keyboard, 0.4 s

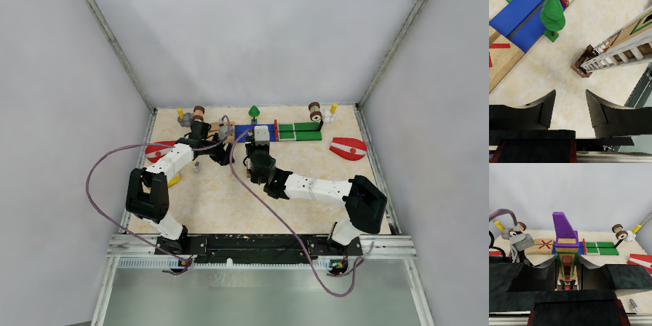R 20 693 496, -1 2 100, 100 -1 1, 32. L -102 851 509, 69 65 31, 60 -28 -75, 64. Camera 972, -3 87 49, 100 4 0

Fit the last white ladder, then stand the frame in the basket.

R> x32
